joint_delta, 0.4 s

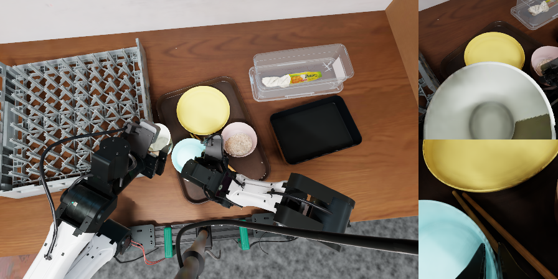R joints 61 90 30 2 33 57, 241 -30 41, 71 11 -70, -5 -98 -21, 9. L joints -33 47 46 -37 2 0, 236 97 236, 66 -44 -61, -55 -84 0, 74. Camera 20 -27 906, 29 -2 -96, -10 -100 -1

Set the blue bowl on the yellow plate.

R480411572383486476491 L500500500500500500460
